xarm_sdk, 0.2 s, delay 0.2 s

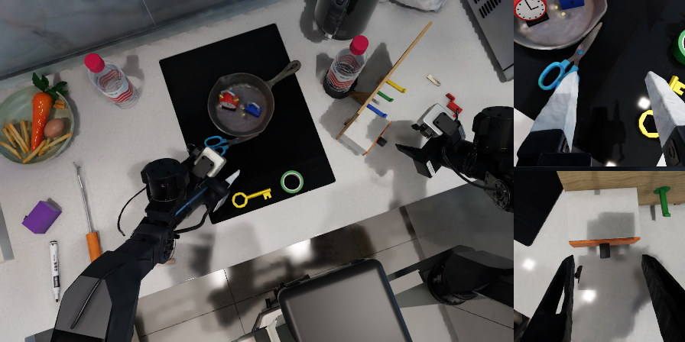R 286 -330 164, 63 28 -73, 42 -91 2, 45. L 385 35 116, 36 -68 -64, -88 -47 1, 48. Camera 230 24 906, 15 -6 -99, -38 -93 0
right.set_servo_cartesian([285.7, -329.5, 163.9, 178.6, -43.2, 25.9])
right.set_gripper_position(377)
left.set_servo_cartesian([384.7, 35.1, 116.1, 178.9, -50.5, -60.8])
left.set_gripper_position(400)

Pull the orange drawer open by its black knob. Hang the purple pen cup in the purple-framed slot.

right.set_servo_cartesian([279.8, -332.8, 110.0, 180.1, -41.4, 27.2])
right.set_gripper_position(352)
left.set_servo_cartesian([392.7, 89.9, 110.9, 178.8, -45.5, -60.0])
left.set_gripper_position(424)
